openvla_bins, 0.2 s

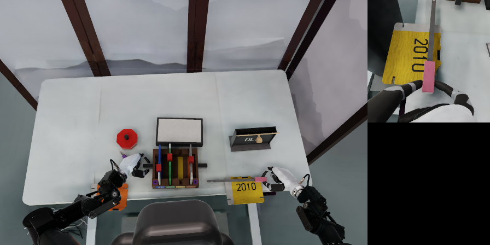R 326 233 1265, -71 33 63, -9 -92 38, 15, tips -29 133 182, -34 166 190, -34 130 137, -57 132 135, -75 133 133. L -148 183 1292, 77 27 58, -1 -90 43, 28, tips 48 128 182, 54 171 190, 48 129 136, 70 131 131, 89 132 128. Camera 1275, 2 -43 -90

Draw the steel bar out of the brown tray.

127 128 128 128 127 128 0 128 128 128 128 128 128 128 128 128 128 128 128 128 128 128 126 125 123 128 128 128 95 128 128 128 128 128 128 128 128 128 128 128 128 128 128 128
